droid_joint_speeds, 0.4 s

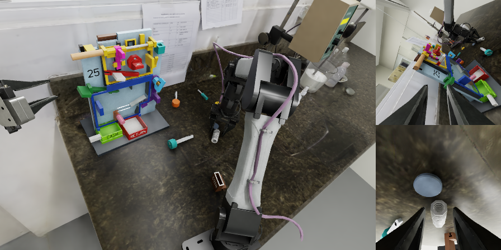R joints -30 132 98 -71 -3 11, 326 -411 22, -20 17 -96, -66 -75 0, 41. L joints 0 91 45 43 71 60, 367 71 267, 32 -95 -2, -53 -16 -83, 28. Camera -34 6 597, 54 -41 -74, -41 -89 20

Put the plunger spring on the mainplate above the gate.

[0.00, 0.00, -0.01, 0.00, 0.00, 0.00, 0.54, 0.00, 0.00, 0.00, 0.00, 0.00, 0.00, 0.69]
